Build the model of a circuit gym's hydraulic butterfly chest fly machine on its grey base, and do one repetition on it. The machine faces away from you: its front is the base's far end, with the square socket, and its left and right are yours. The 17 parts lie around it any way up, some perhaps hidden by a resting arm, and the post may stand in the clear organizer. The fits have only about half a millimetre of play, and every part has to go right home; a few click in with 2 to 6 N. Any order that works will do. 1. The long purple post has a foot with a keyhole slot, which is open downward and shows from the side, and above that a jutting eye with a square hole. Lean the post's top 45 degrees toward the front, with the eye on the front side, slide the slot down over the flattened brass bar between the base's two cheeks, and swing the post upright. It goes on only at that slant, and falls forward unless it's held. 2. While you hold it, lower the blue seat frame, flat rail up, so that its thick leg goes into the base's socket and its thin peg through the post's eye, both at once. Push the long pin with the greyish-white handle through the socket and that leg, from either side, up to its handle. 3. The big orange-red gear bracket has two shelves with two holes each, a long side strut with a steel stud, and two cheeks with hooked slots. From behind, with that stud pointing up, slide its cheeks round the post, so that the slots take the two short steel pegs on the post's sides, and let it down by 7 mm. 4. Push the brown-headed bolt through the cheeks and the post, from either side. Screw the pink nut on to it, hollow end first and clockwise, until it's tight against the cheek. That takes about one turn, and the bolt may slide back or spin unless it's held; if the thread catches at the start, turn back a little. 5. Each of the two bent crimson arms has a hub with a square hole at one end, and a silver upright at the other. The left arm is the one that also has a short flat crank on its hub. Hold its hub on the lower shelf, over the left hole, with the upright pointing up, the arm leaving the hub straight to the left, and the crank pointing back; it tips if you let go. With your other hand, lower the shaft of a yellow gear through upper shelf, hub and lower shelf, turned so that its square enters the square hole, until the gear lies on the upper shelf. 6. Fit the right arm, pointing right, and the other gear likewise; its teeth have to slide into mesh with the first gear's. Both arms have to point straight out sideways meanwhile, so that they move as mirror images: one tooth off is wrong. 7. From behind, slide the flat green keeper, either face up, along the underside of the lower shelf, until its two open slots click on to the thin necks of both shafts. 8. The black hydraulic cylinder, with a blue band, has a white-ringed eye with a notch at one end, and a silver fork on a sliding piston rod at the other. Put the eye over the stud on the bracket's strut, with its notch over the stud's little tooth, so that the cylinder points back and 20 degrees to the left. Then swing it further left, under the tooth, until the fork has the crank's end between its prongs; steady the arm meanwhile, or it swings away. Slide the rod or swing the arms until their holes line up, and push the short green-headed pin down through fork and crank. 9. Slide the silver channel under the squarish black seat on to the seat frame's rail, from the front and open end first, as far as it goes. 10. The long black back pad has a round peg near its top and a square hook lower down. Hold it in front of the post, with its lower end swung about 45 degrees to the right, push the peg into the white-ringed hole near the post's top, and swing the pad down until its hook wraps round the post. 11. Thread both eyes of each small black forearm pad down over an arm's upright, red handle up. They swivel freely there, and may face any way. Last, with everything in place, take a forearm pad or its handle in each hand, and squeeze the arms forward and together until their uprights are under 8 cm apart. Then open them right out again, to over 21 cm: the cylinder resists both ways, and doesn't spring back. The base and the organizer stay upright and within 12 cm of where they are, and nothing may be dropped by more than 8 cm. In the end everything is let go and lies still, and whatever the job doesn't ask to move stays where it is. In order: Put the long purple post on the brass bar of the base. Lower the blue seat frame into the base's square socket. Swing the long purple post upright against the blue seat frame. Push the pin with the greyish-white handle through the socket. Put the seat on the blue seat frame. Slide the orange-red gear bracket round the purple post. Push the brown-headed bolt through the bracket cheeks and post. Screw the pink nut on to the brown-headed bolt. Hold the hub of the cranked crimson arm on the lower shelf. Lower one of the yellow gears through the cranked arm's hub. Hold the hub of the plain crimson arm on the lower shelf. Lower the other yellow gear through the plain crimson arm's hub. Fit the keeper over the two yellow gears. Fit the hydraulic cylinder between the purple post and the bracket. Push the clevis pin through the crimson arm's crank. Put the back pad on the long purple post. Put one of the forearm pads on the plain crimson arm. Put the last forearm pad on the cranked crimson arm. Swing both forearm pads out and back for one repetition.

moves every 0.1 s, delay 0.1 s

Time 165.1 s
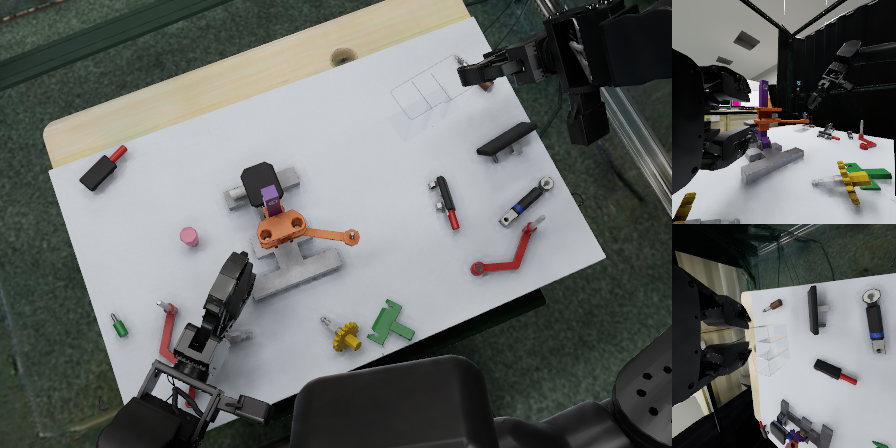C573 R550728383456584531420479444024e623662303 L467732308539503592502600496047e394673206

R516518523495495493500
R514520521494495493500
R511521517494494493500
R508519514495495493500
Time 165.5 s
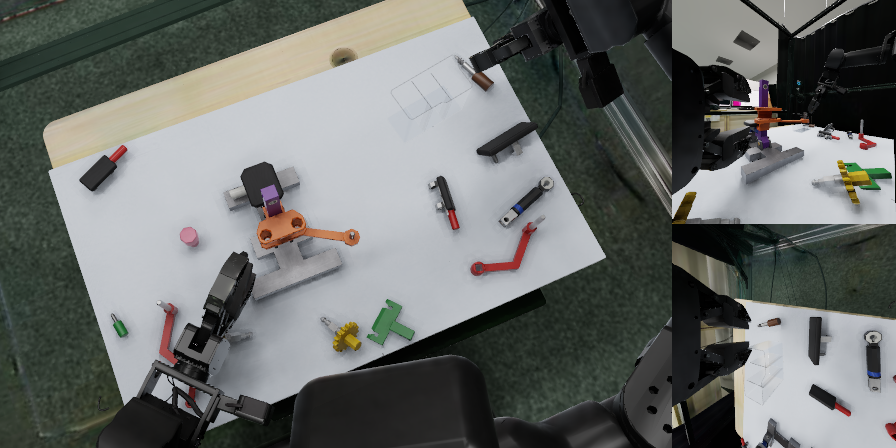C573 R557736392463591521423483438024e611663312 L467732308539503592502600496047e394673206

R507513510497497495500
R503511507497497496500
R502512505497497496500
R499511503497497497500
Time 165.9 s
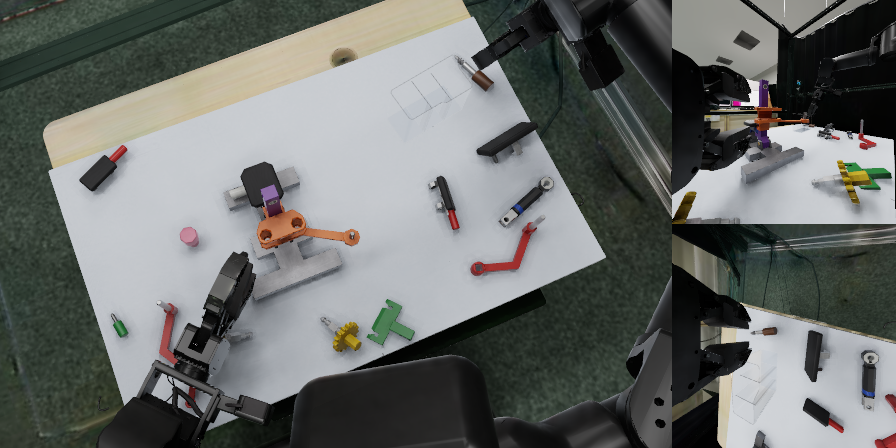C573 R559742396469594514426486434024e602662318 L467732308539503592502600496047e394673206

R502509503498498497500
R501508503498499498500
R500507502498498498500
R501506503
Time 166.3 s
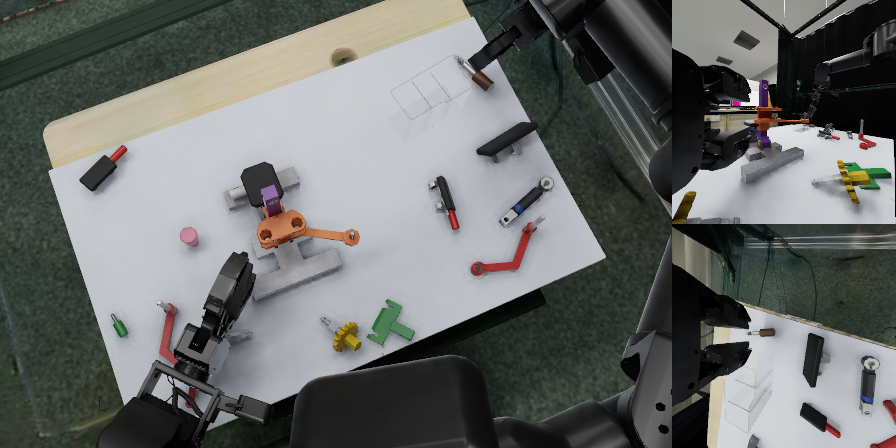C573 R558746397472595510428486432024e596663320 L467732308539503592502600496047e394673206

R501504502
R501504501499499498500
R500505502499498498500e488496504
R499503502
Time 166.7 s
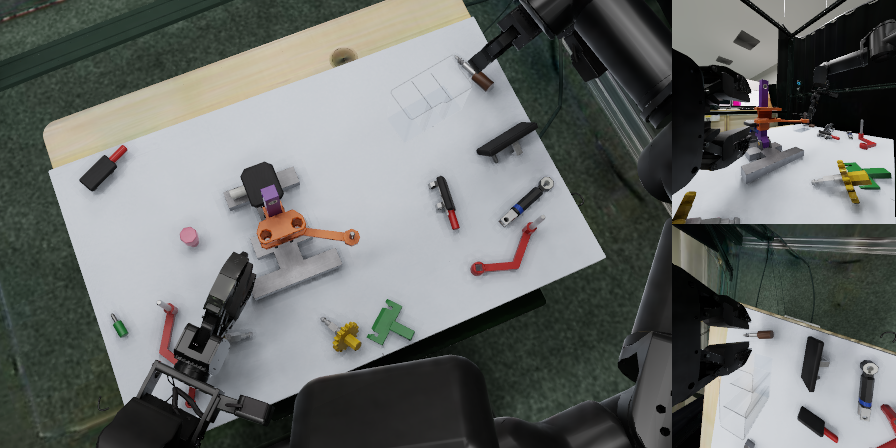C573 R559747398474596508428487431024e593663321 L467732308539503592502600496047e394673206

R504501502
hold
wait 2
R499509502
R497516502
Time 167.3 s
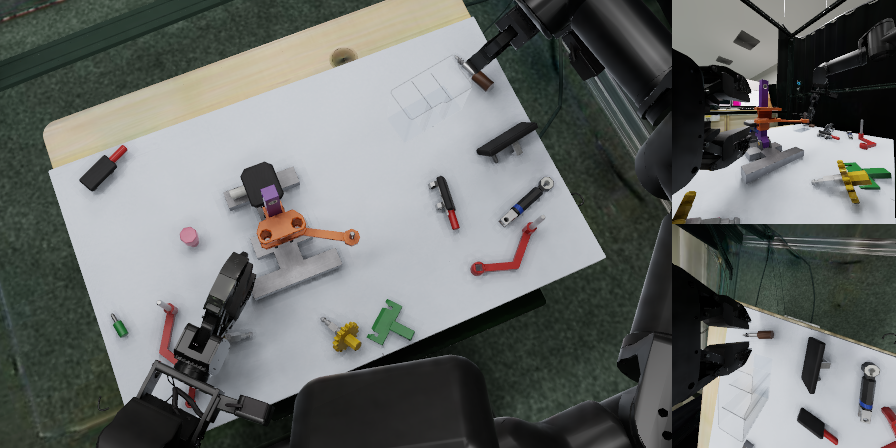C573 R558748398474596508429487431024e591662322 L467732308539503592502600496047e394673206

R496518501
R497514501
R498508501
R499506500
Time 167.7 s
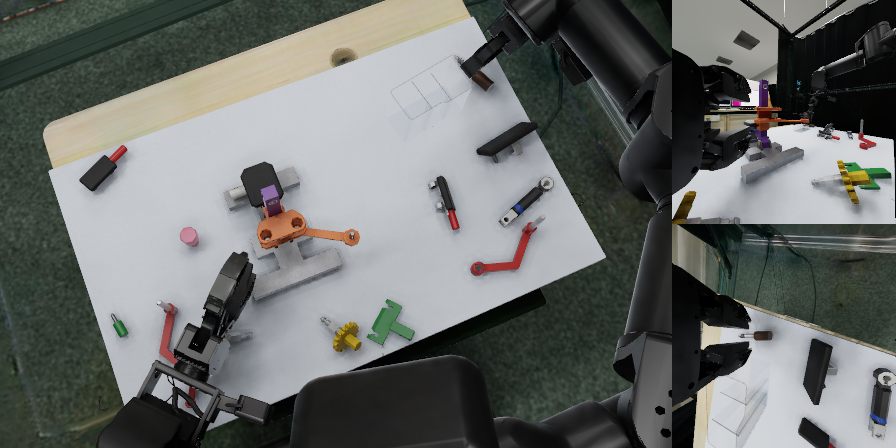C573 R557754399474596508429487431024e588665322 L467732308539503592502600496047e394673206

R498507500
R498508500
R499504500
R499504500
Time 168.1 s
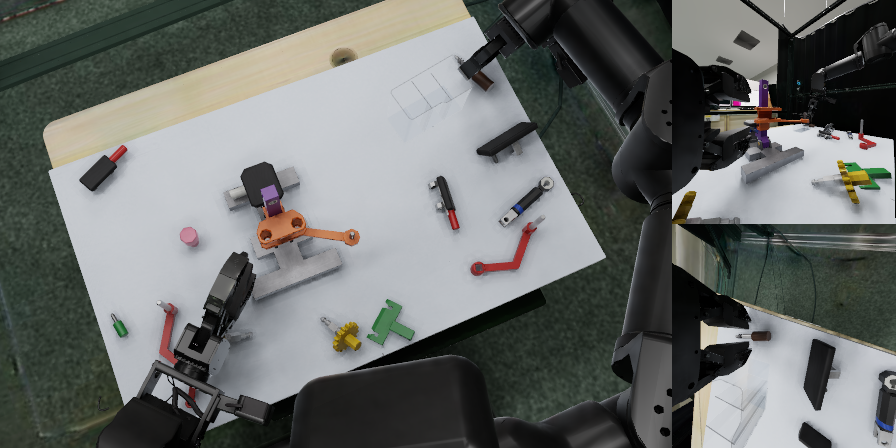C573 R557756399474596508429487431024e586666322 L467732308539503592502600496047e394673206

R498505500
R497507499
R498506499
R499503500500500500476
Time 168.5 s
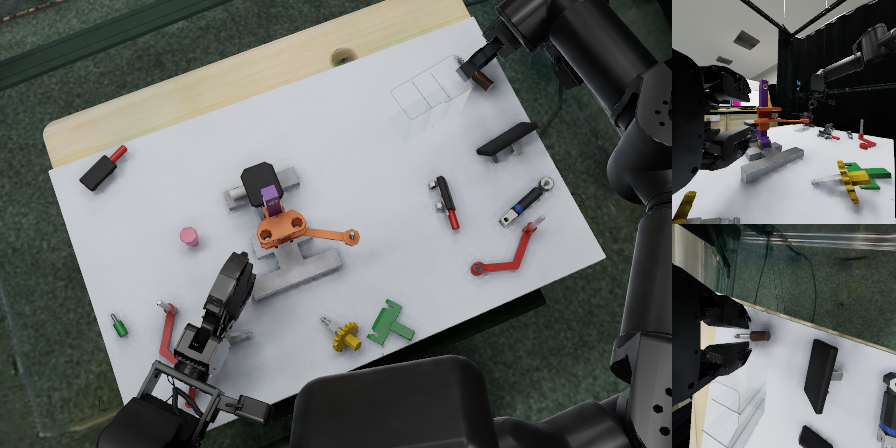C573 R556758399475596508429487431024e585667322 L467732308539503592502600496047e394673206

R499501500500500500476
R499500500500500500485
R499500500500500500491
R499500500500500500491
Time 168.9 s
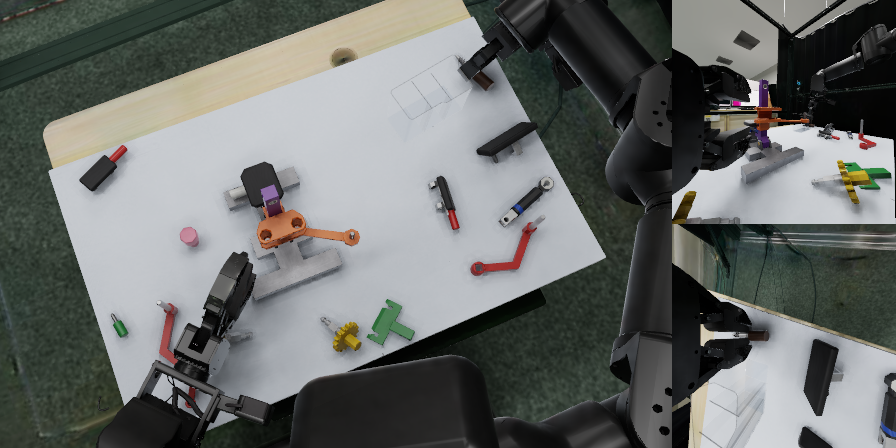C573 R556759399475596508429487431010e585667322 L467732308539503592502600496047e394673206

R499500500500500500491
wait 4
R500485500 L502496499497501494500
R500470500 L505492497493503488500
R499471502 L503489500496502491500
R499473497501505504491 L503488502496501490500
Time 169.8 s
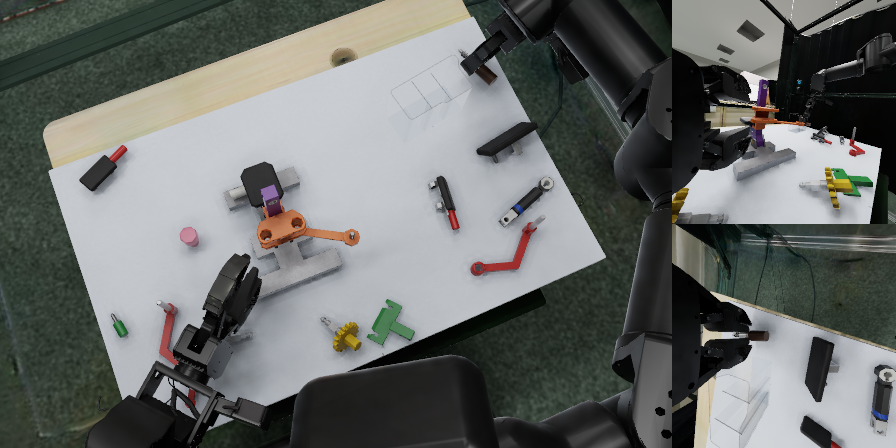C573 R556753399475596508429487431010e586664322 L468732307542505591511599489047e393672205

R502470491502511507491 L507488501494502487500
R502473495502509506491 L505488502496501491500
R495475491502507507491 L504489502496501491496
R492472484502509508491 L506488502495501489500
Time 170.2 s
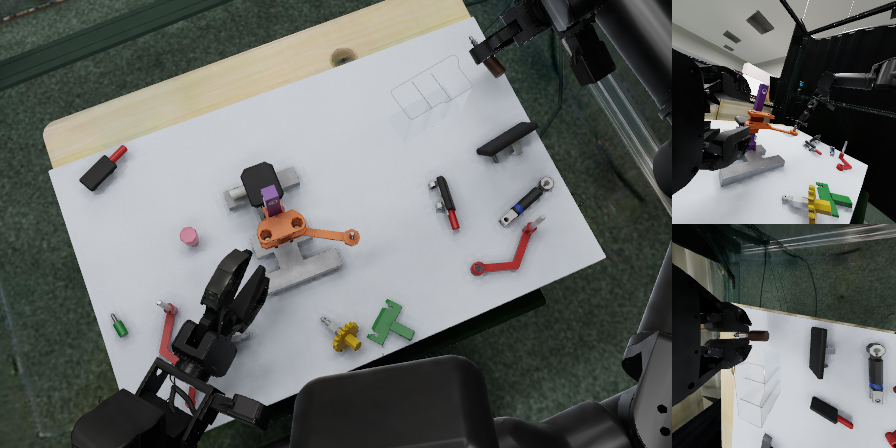C573 R557741397469594514421483441010e598661319 L471728307545505589527595481047e393670203

R498470485502510507491 L505488503496501490500
R492470484501508508491e528494485 L507488503496501490500
R491471481501508508491e528493483 L507488503496501489500
R496472483502509506491 L508488504496501489500
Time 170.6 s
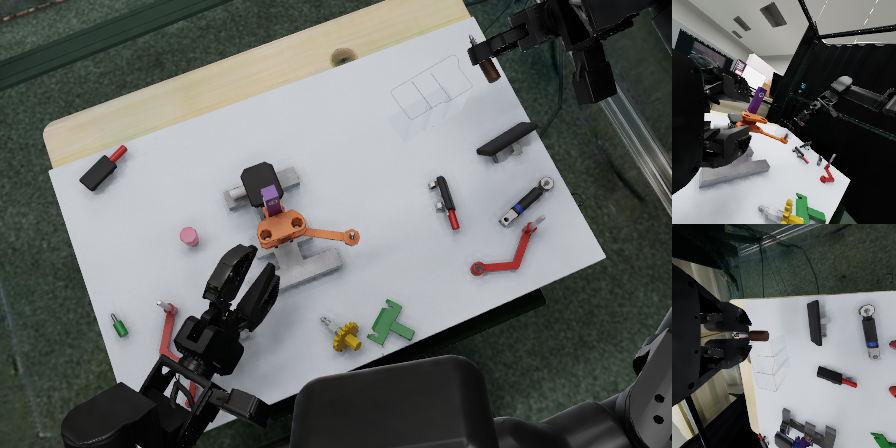C573 R554729389460590520416473452010e610660313 L474724307547505588541587473044e393669203

R496483488501505504491 L505492503498501494500
R494484486500505504491 L505491503498501494500
R489478480500507506491 L507490504496500491500
R490475479501508506491 L509487505496501489500
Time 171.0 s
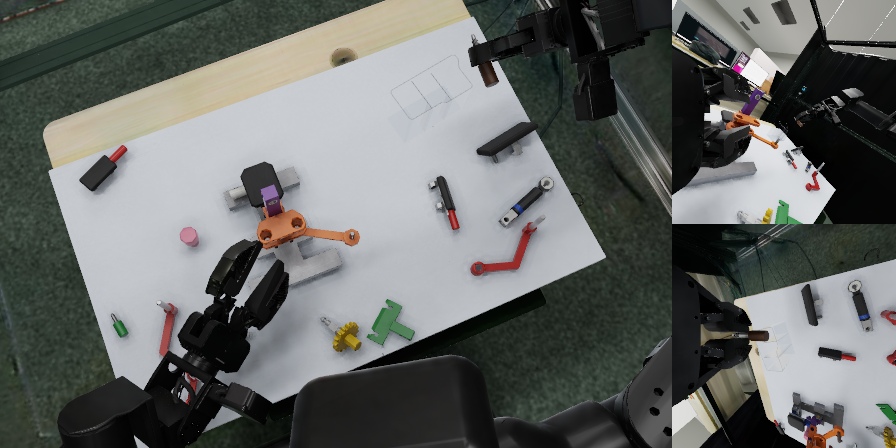C573 R551720383456586525414467461010e619659307 L476721308548504588551580469044e393669204

R493485485501505504491 L507490503498501493500
R491485483500504505491 L506492504498500493500
R487480479500506507491 L508490504497500490500
R486477477500507507491 L510488504496501489500
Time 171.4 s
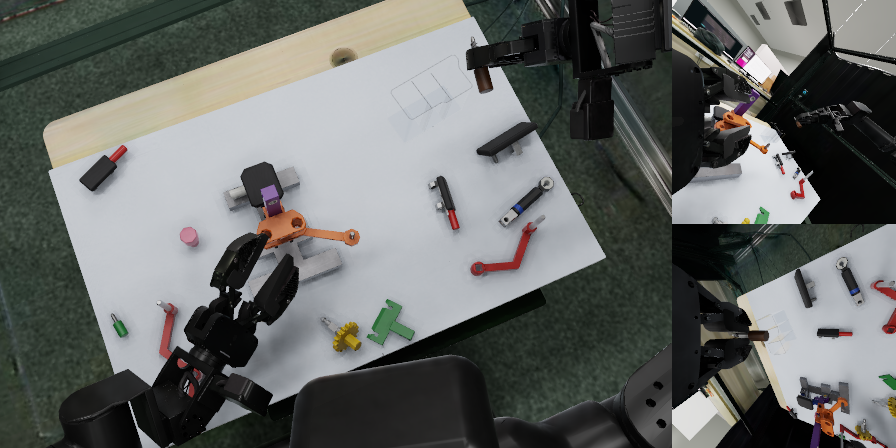C573 R547711376451582530414459470010e627657299 L479718310549502587561571465044e393670206

R490486482500504504491 L506492504497500493500
R489486483500505504491 L506492504498500493500e501505501
R485481479499507507491 L509490504497500491500e502506503
R482478475500507508491 L510488505496500489500
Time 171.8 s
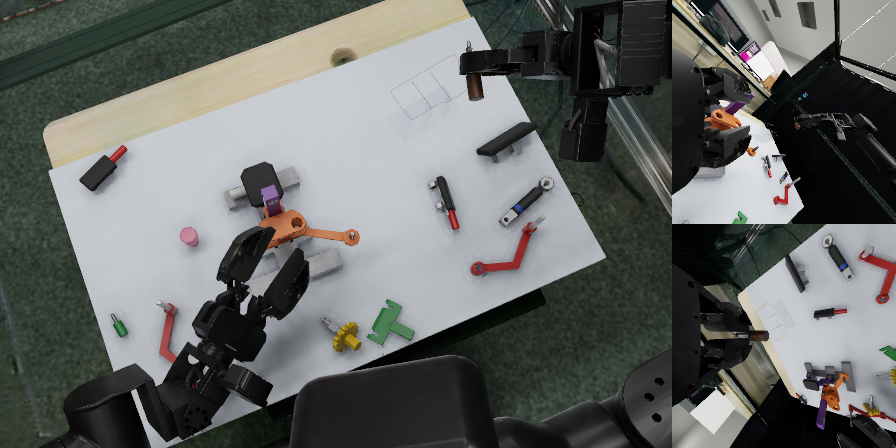C573 R543703369447578534415452478010e633654291 L482715311549500587569561461044e393671208

R488487482500504505491 L508490503498501492500
R486488481499504506491 L508490504498501492500
R482483480499507509491 L509490506496500490500
R479481476499507509491 L511488506496500489500
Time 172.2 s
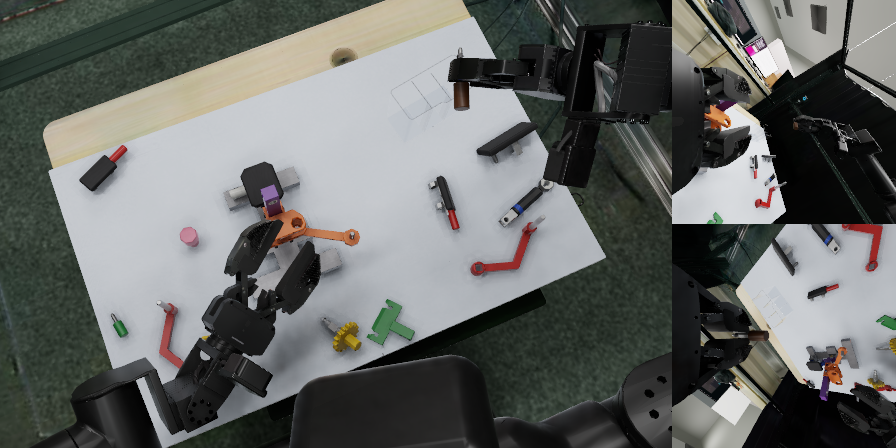C573 R537696362443572539419443487010e638651284 L486711313549498587576549458044e394673211

R476483476498508510491 L512487506495499487500
R474484478498509512491 L514485507495499485500
R480489482499506509491 L512487505497500489500
R478493486498506510491 L511488507496500488500
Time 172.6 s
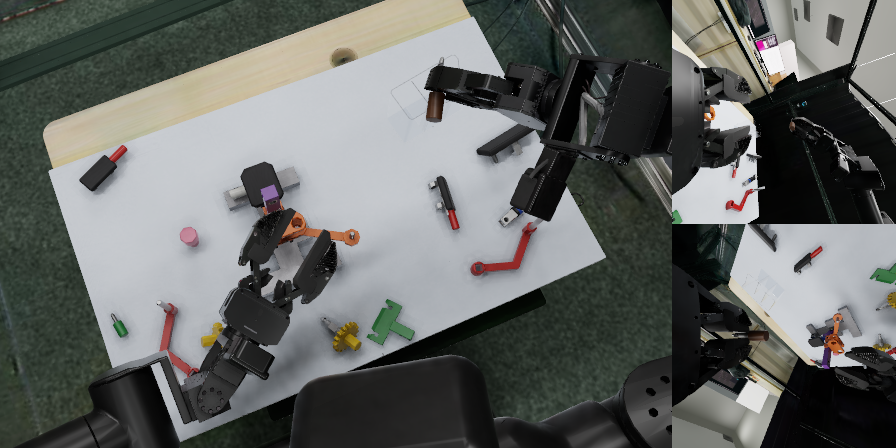C573 R528688354437564545428431498010e640649279 L490707315548495588584531456044e395675216

R473493490497509514491 L513486510494499484500
R472501494497508515491 L516484511494499483500
R474509500497507514491 L515484510493499483500
R485510501497505508491 L515484511493498483500e509516513
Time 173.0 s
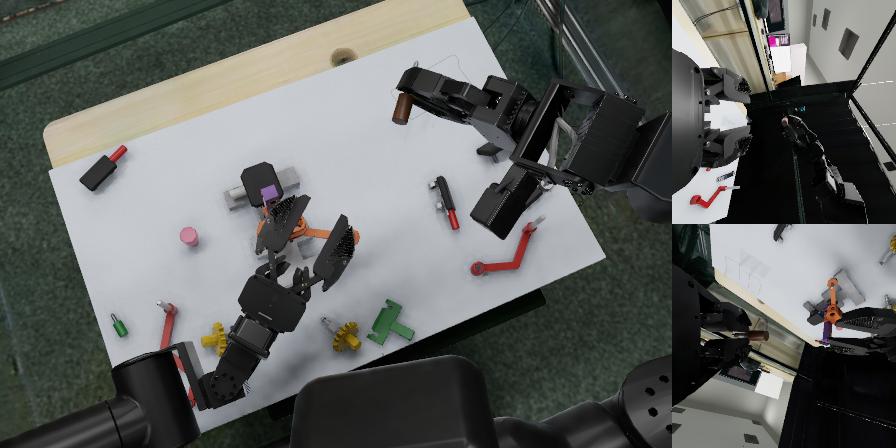C573 R518686352432552551444418508010e640650280 L496702319545493589589507456044e398679222

R492506498498502503491 L515484511494498483500e511518514
R497501499 L515485510493498482500
R498501498 L514486511493498482500
L514486511493498483500
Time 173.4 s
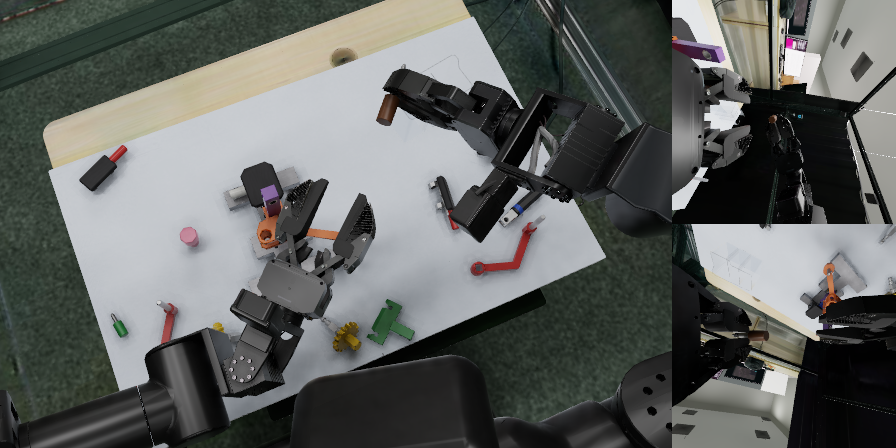C573 R515688352431550552448415512010e638652283 L502696324540491591589480459044e402685228

L512488511493497484500
L507491507496498490500
L506493506496499491500
L506493508495498490500
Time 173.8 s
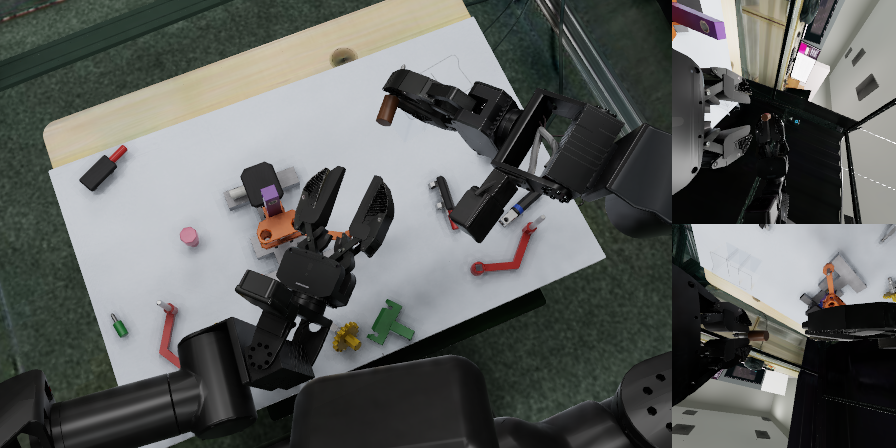C573 R515688352431550552448415512010e638652283 L506693328536492593584459464044e407689234

L507492507496498490500
L504494504498499494500e508510502
L502495504498499495500
L502495505498498494500
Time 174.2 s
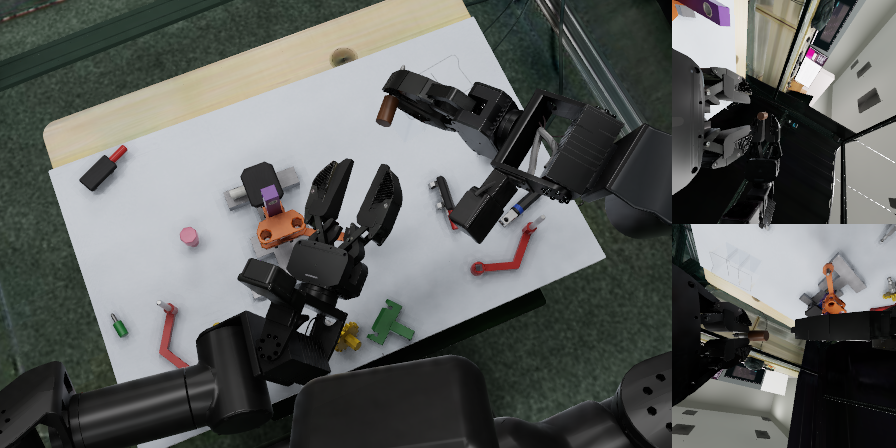C573 R515688352431550552448415512010e638652283 L508691330533493594580448469044e410693237

L504494504498498494500
L503496504497499494500
L502496504497499494500
L502496504499499496500
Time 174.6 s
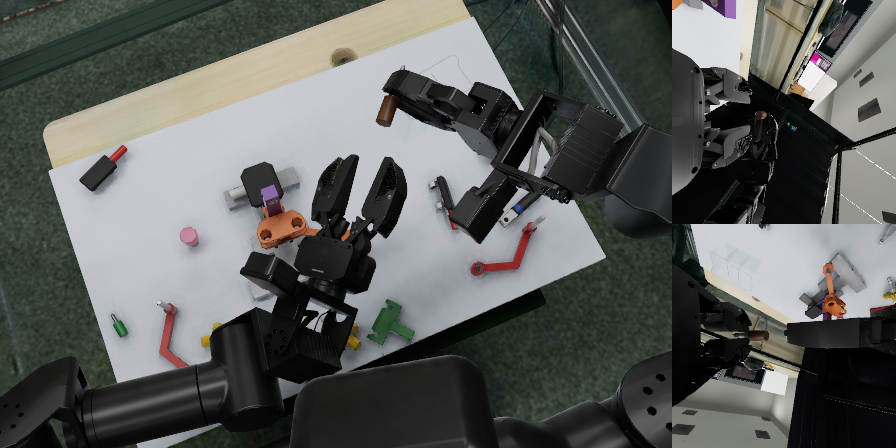C573 R515688352431550552448415512010e638652283 L509690331531495595576442472044e413695238

L502496503499499497500
L500497502
L499497501
L499498500
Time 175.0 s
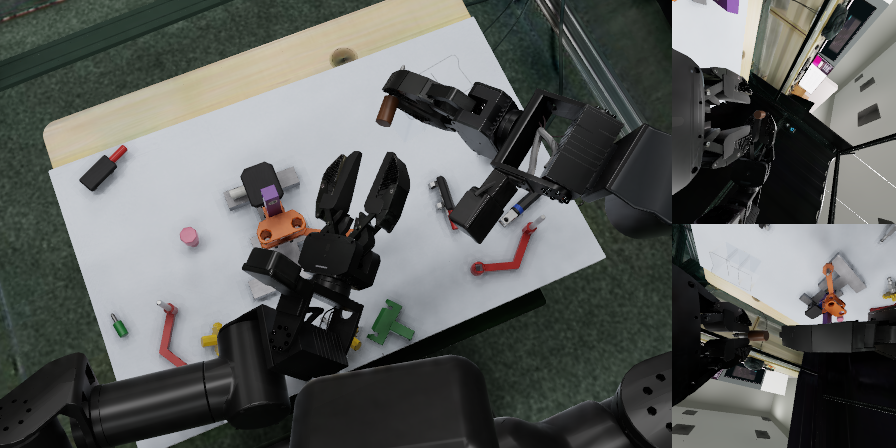C573 R515688352431550552448415512010e638652283 L510689332529495595574438474044e414696240

L499498500
L499498500
L499498500
L499498500
L500498500
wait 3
L503498509500500500489
L505497516499500499489
L505496518499500500492
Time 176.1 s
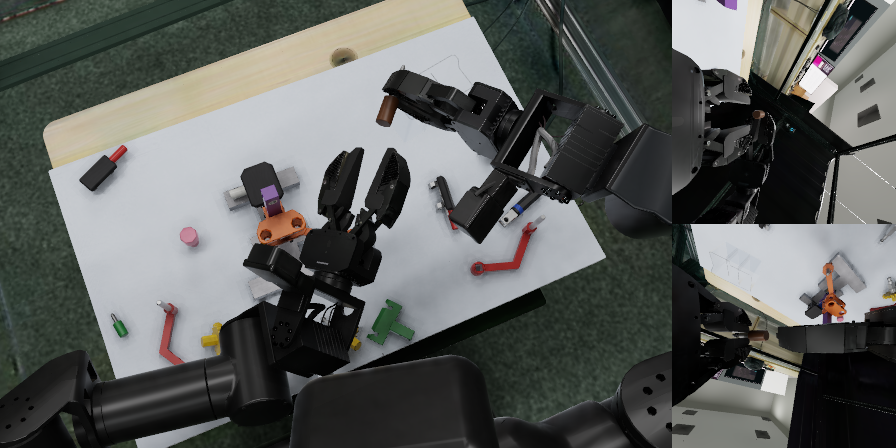C573 R515688352431550552448415512010e638652283 L511689335529496596573437475039e415696241

L504497514
L502498509
L502499508
L503499508
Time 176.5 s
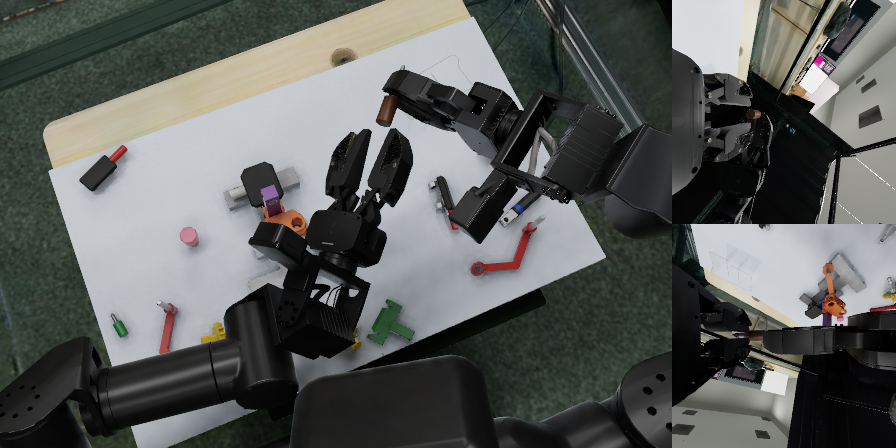C573 R515688352431550552448415512010e638652283 L512688339529496596573437475034e417695244

L503499507
L502500507
L502500508
L502500508
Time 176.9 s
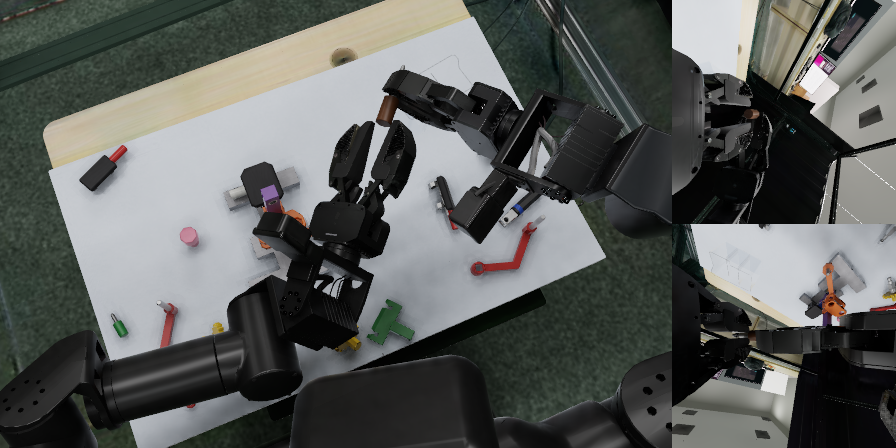C573 R515688352431550552448415512010e638652283 L513688342529496596573437475034e418695246

L502499505
L501500502500500500466
L500500501500500500466
L499500501500500500476
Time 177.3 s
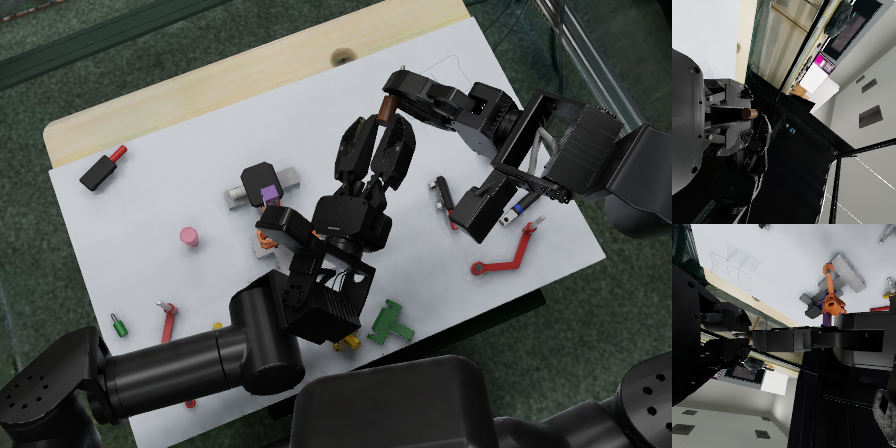C573 R515688352431550552448415512010e638652283 L513688344529496596573437475022e419695247

L500500500500501500481
L500500500500501500481
L500500501500500500481
hold
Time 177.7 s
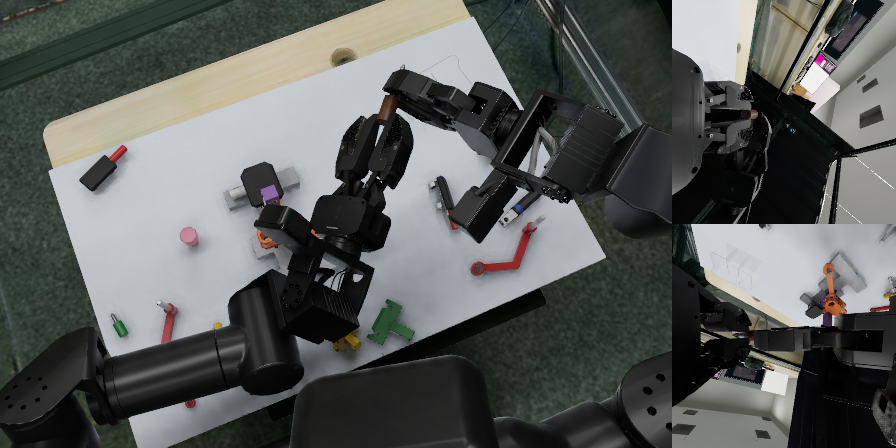C573 R515688352431550552448415512010e638652283 L513688344530496595573436475019e419695247

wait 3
R500500500500499500514
R500500500500499500511
R500500500500500500508
R502500502
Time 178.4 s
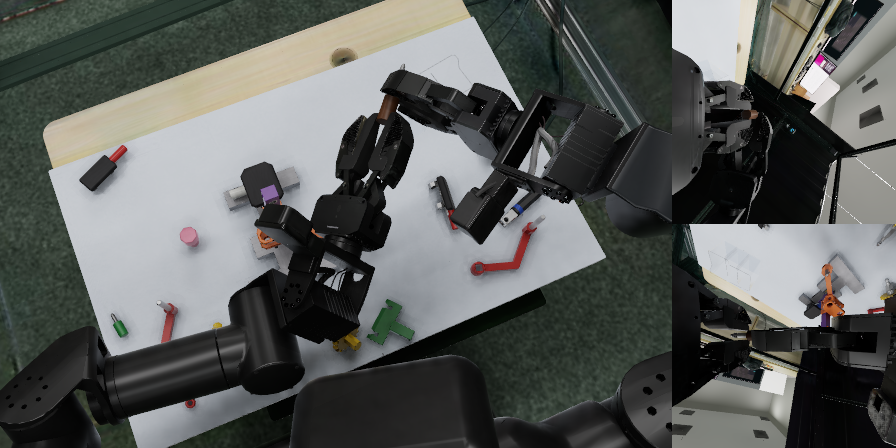C573 R514688352430550551448415512018e638652283 L513688344530496595573436475019e419695247

R502500502
R501500502
R501500502
R507496497
R512492494
R512490494
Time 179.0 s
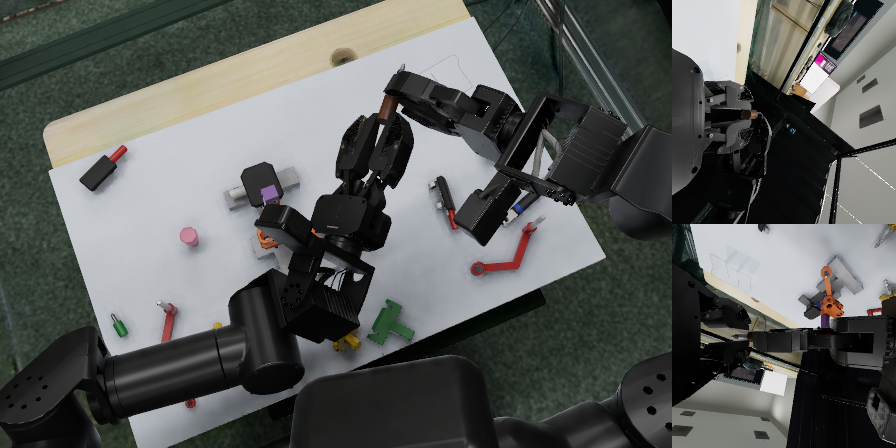C573 R516688351430550551448415512019e639651281 L513688344530496595573436475019e419695247

R509491495
R507493496
R506494498
R506495498
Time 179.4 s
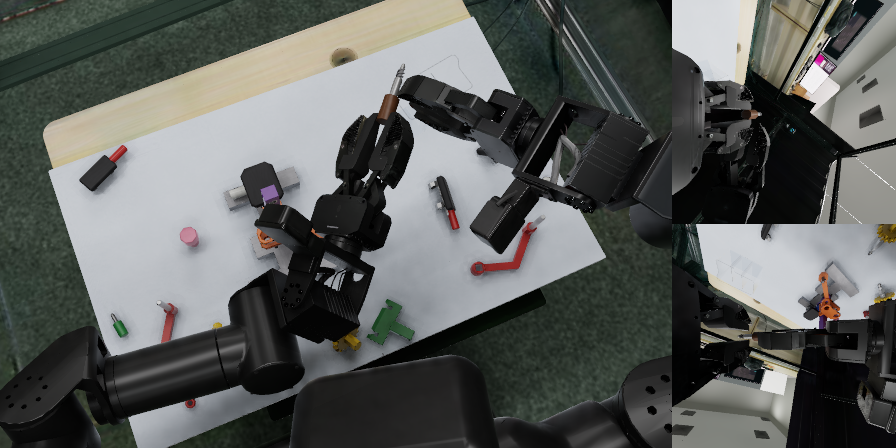C573 R519685348430550551448415512019e641649276 L513688344530496595573436475019e419695247

R505495498
R505495498
R505495499
R504496500
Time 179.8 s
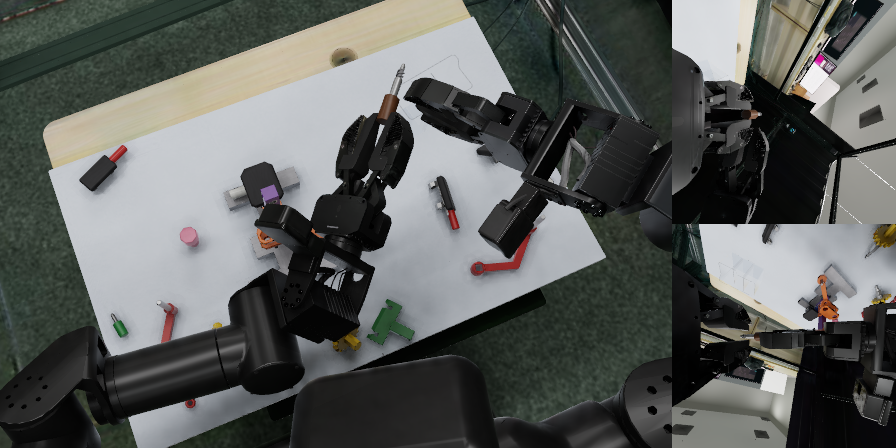C573 R521684347430550551448415512019e642648273 L513688344530496595573436475019e419695247

R502497500
R501498501
R501498502
R501498502
R501498502
R502498502
R502498502
R502498502
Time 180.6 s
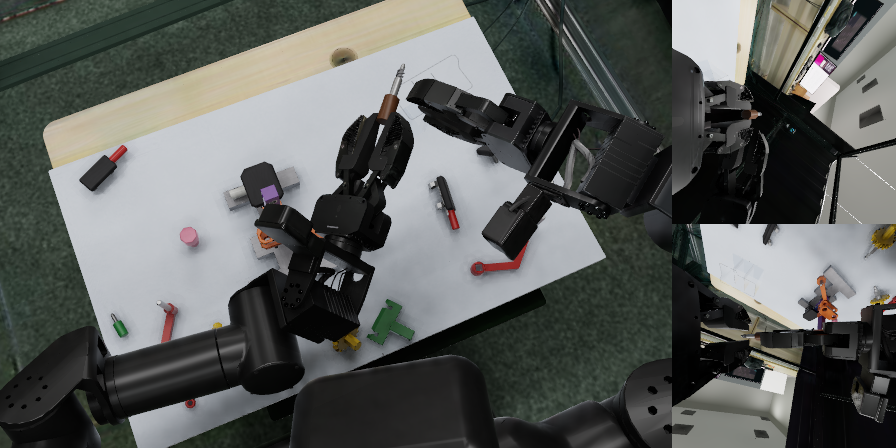C573 R522683346430550551448415512019e643648272 L513688344530496595573436475019e419695247

R501498502
R501498502
R501498502
R501499502
R501499502
R501499502
R495488499499497497540 L495507487497503501490
R489478497498493494540 L489513475493505502490
R486469499499491494533 L487518470492506502490
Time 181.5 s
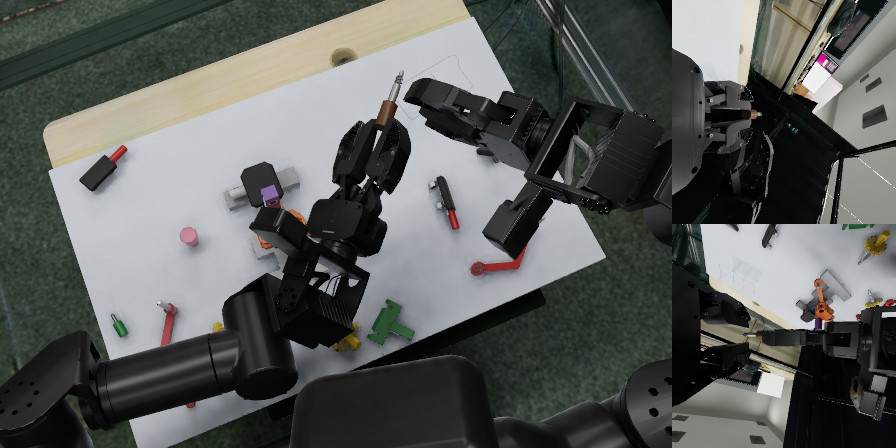C573 R520681345430554547445418512038e642648274 L512689341532499595573436475019e416694244

R492479502500495497516 L493510481495504501490
R486483500500496496506 L493512481494504500490
R477486493498493493500 L491514473493506499490
R470480492499491493500 L487518469491506500490
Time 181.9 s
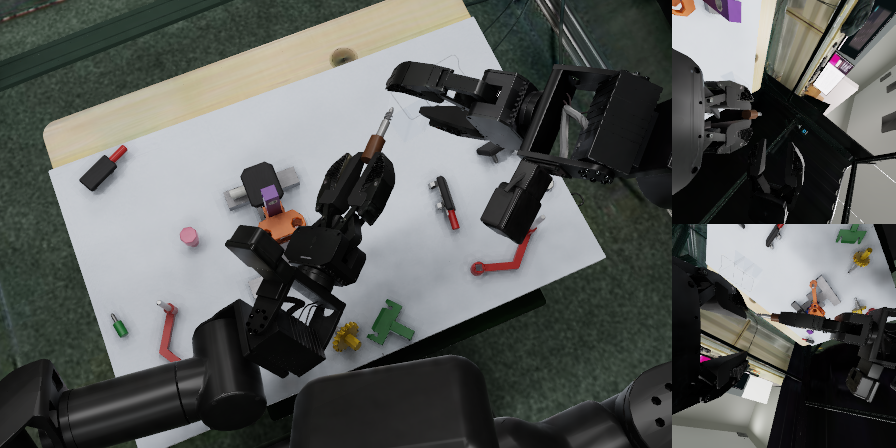C573 R516675343431560540438422509062e639650282 L509693333538507592572435475019e409690237

R483486498500496496500 L492511481494504500490
R481491496501496496500 L492510482495503498490e489496476
R474495492500494493500 L490515474492505497490e486494467
R466493489499493493500 L487518470490505497490
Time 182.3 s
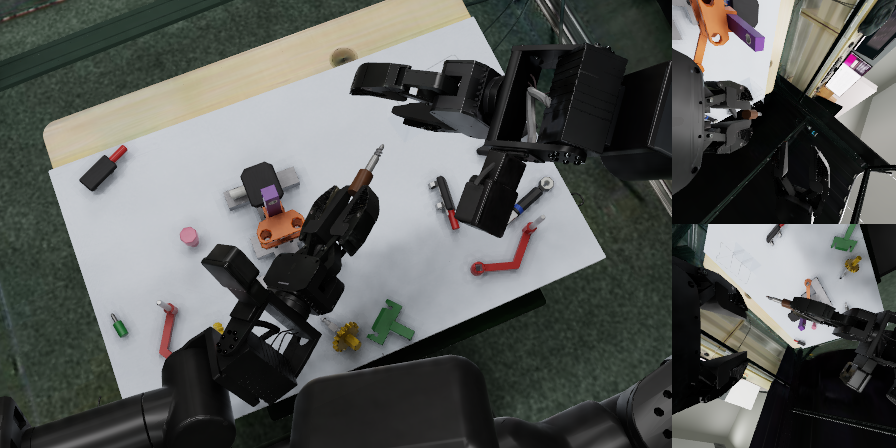C573 R504671339434568532429430502062e628653298 L504700321545516588568431477019e401686225

R479494496500496496500 L491509482494503498490
R479499496501496496500 L492510481494503497490
R473504493501495493500 L491514474492504495490
R467505489500494492500 L487518470491504495490
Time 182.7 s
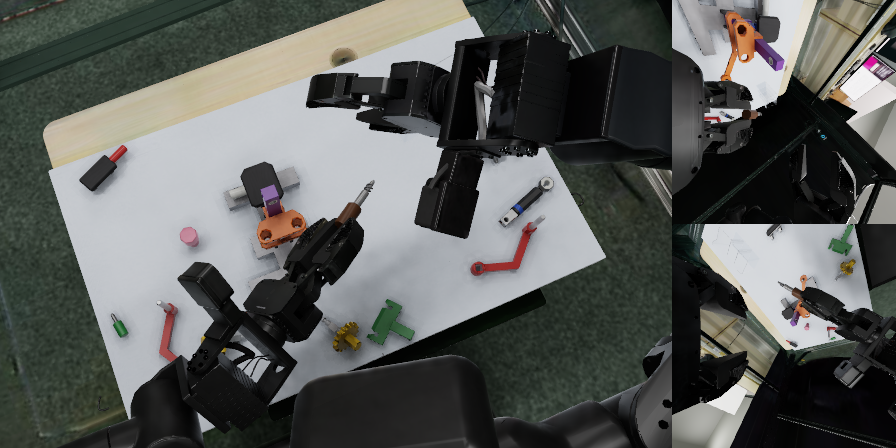C573 R493670335437573527423436495062e615654310 L500704312551522583563425481019e397681212

R480502495500497495500 L492513480494502497490
R480505495501497495500 L491513481494501496490
R474510494502496493500 L491514473492503493490
R468513489501494492500 L487519470490502492490
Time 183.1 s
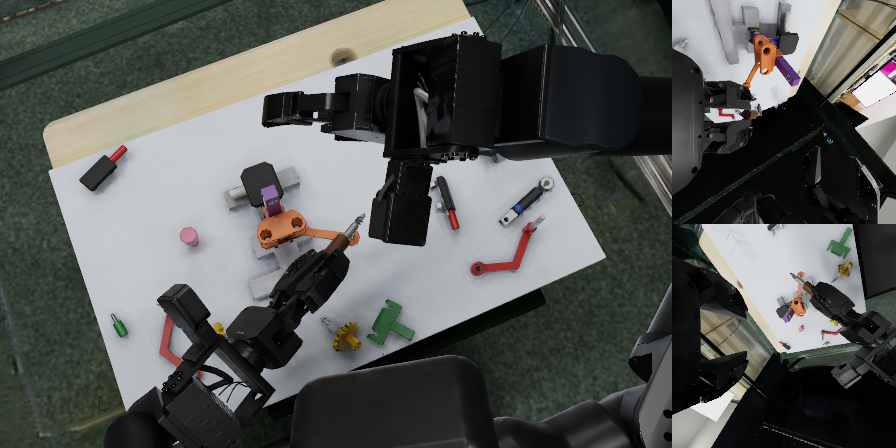C573 R485671331442578524419442490062e603653317 L497708304556525579558420484019e394676202

R481508495501497495500 L491513481494501495490
R482511496502497496500 L492513481494500495490
R477516495503496494500 L491514475493501492490
R472521490502494492500 L488518470491500491490
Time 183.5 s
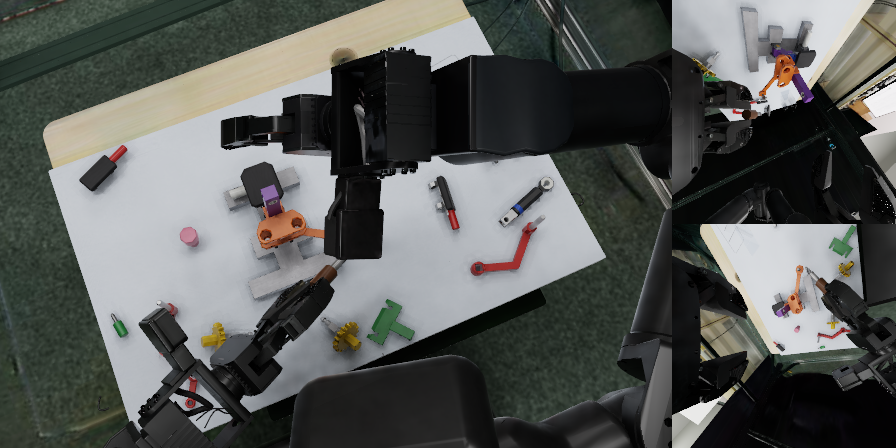C573 R473677327448582523415451481062e589652322 L493714293561527575548413491019e394670189

R483513496501497495500 L491513481494499495490
R485515497502498495500 L492513482495499494490
R480520496504497494500 L491514476494499491490
R476526492503495492500 L487520472492498491490
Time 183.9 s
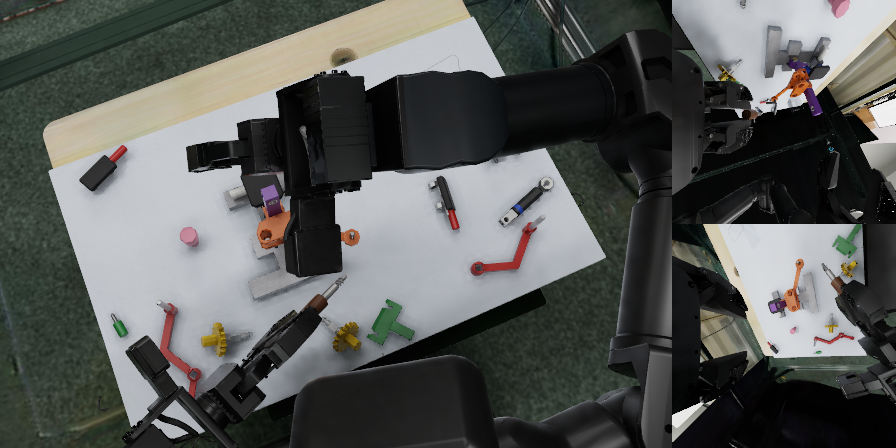C573 R465682324453585522413458476062e578652324 L490717286564525573540408497019e396666181

R486517497502497495500 L492513481494499494490
R488518498503498496500 L492513482495498494490
R484525497504497495500 L490513477495497491490
R481532493504495493500 L488519472493496490490
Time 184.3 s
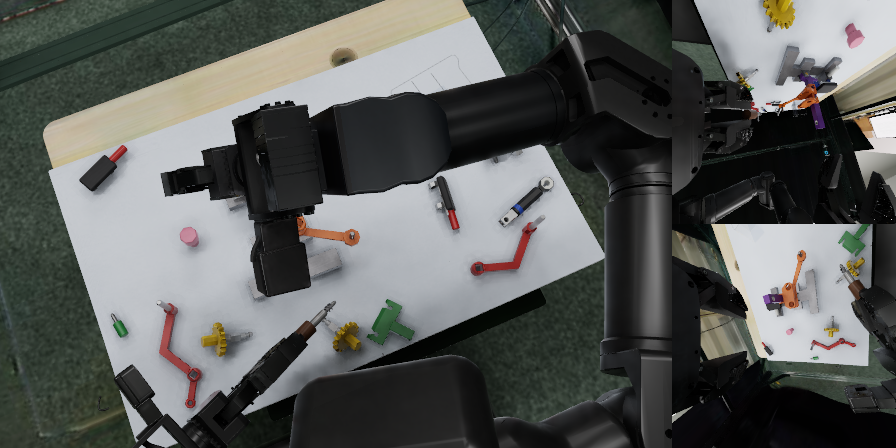C573 R457692321458588524411467468062e567652324 L486723276565523573528404505019e398661174

R488521498502498495500 L492513482495497494490
R490521499502498496500 L494511483496497495490
R488528499504497495500 L493510480497496493490
R487535495505496494500 L490515477495495492490
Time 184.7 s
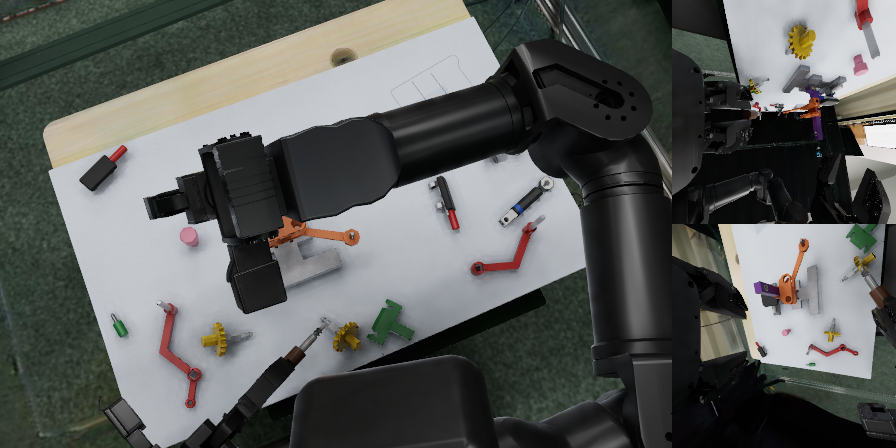C573 R451702319463589527411475461062e558654324 L482727268564520575517402511019e399658170

R492523498503498496500 L494511484496497495490
R494524499502498496500 L497507491497498498490
R491530500504498496500 L499503495
R491537497505497495500e480505494 L499504495499499498490e498499504
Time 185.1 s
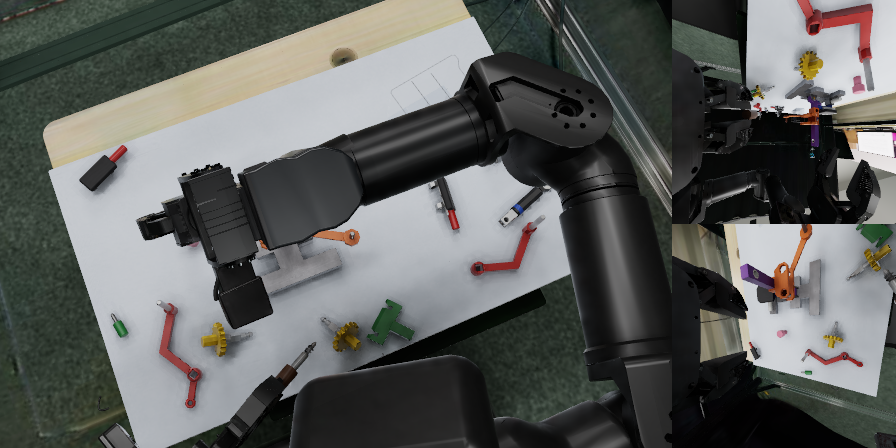C573 R447713317467590530412483456062e551656322 L480730263562519576511402516019e400657169

R495524498503498496500e488501496 L499503496e498499504
R496523502503499497500 L500502498
R494529502505498497500
R496536499504497495500
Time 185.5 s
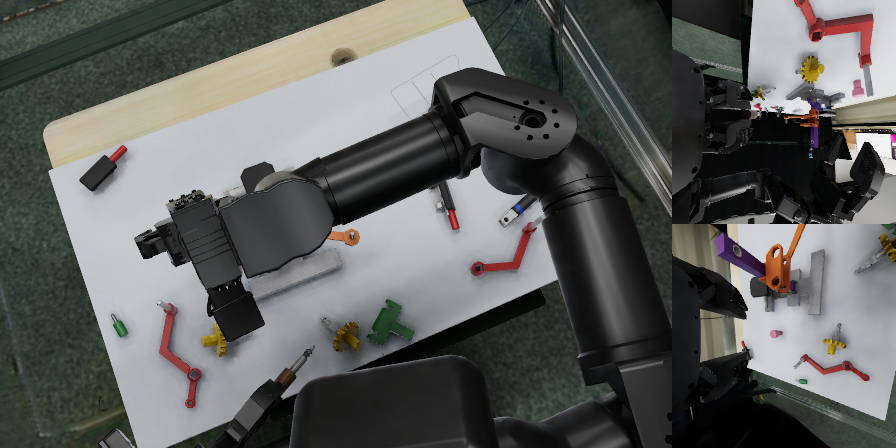C573 R443724316470589534413490452062e545658320 L480731262561518577509402516019e400657170

R498525500503498496500
R499520502503500498500
R499520501503499498500
R500520500
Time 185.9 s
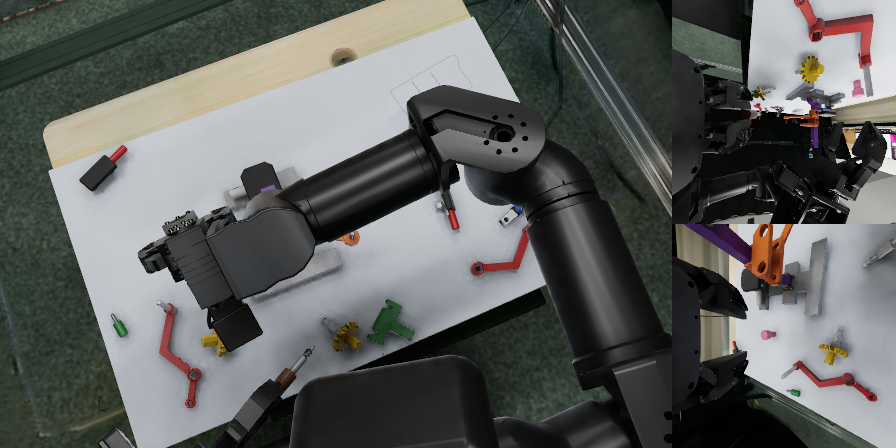C573 R442734316473589538414496448062e541662318 L480731262561518577509402516019e400657170

R500515502502500499500e497513497
R500512502e498513497
R500511499500500499500
R499507501501499499500
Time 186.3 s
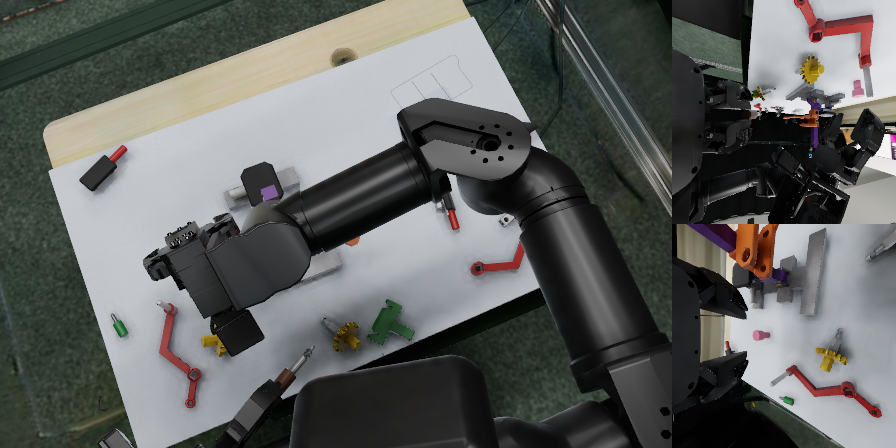C573 R442740315474588539415498448062e540666317 L480731262561518577509402516019e400657170

R500507502
R500505502
R500505501
R500506501501500499500e499511497
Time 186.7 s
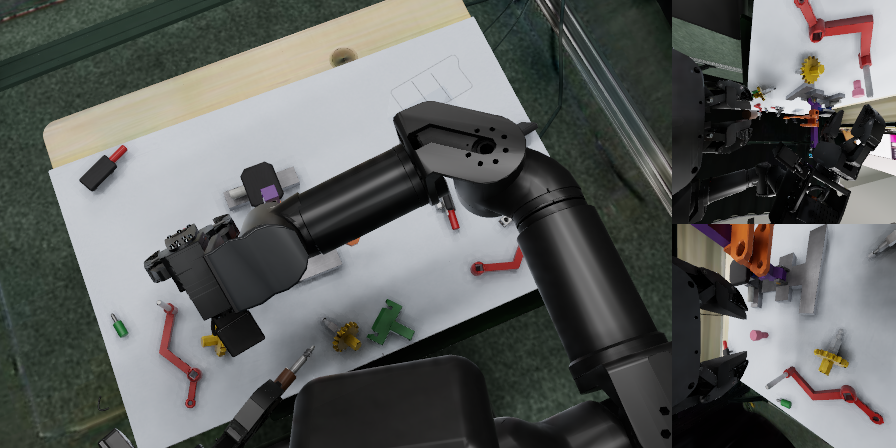C573 R442742316474588540415499447062e539667317 L480731262561518577509402516019e400657170

R500507501e499512497
R500505500
hold
hold
